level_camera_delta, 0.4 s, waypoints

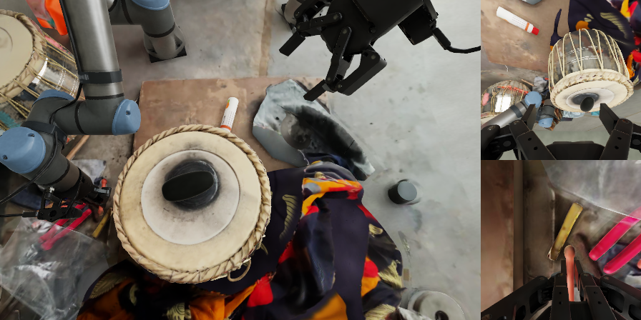R -402 727 132, 1 99 -17, -100 0 -6, 13. L 85 313 253, -60 77 -22, 34 0 -94, 84. Camera 755, 1 94 35, 100 -1 0

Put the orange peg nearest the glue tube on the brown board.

R501480480500500500487 L500500500500500500501
